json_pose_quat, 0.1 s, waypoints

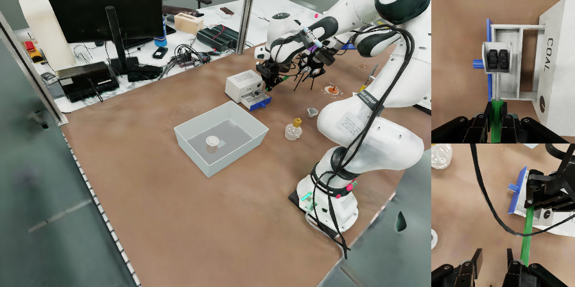R 420 155 175, 26 29 -92, 91 23 33, 37. L 507 271 103, -2 -11 -99, 100 -4 -2, 16. Camera -57 1133 788, 48 -45 -76, -62 -78 7
{"right": {"position": [0.420, 0.155, 0.175], "rotation": [0.016, 0.586, 0.785, 0.200], "gripper": 0.037}, "left": {"position": [0.507, 0.271, 0.103], "rotation": [0.033, 0.719, 0.692, -0.046], "gripper": 0.016}}

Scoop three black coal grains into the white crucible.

{"right": {"position": [0.420, 0.155, 0.176], "rotation": [0.014, 0.588, 0.784, 0.200]}, "left": {"position": [0.505, 0.268, 0.112], "rotation": [0.039, 0.721, 0.690, -0.053], "gripper": 0.000}}
